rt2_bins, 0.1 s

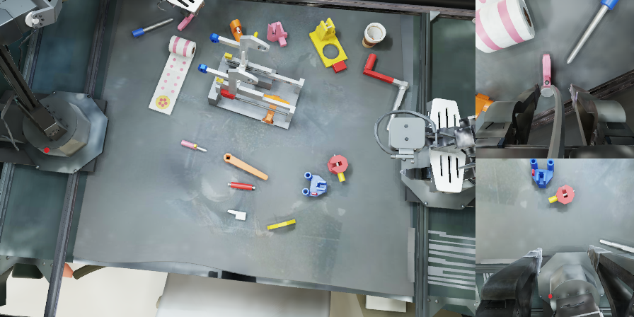R -36 -281 244, -1 25 -97, 100 2 -1, 50. L 346 213 53, 20 -6 -98, 51 86 5, 38. Camera -196 22 919, 19 1 -98, 9 -100 1

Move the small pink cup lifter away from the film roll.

0 128 128 128 128 128 128 38 128 128 128 128 128 128 91
